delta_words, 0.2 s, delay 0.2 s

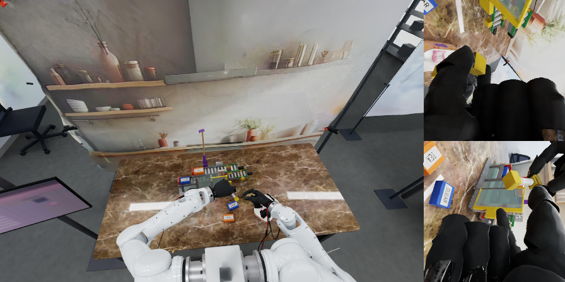R 169 1024 462, -94 -23 24, 1 -74 -67, 44, tips -3 -112 212, 8 -173 198, -24 -127 100, -12 -129 91, 9 -120 82. L 73 992 499, 33 90 30, 74 -44 50, 19, tips -19 128 202, -11 150 191, -28 125 101, -16 122 93, 2 118 86. Camera 1237, -2 75 66, 100 2 0

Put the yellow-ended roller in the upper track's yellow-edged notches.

R left 7 down 2 cw 1 tipright 1 close 1l500500500 L left 1 up 1 away 1 tipaway 0 close 19t500500500m500500500
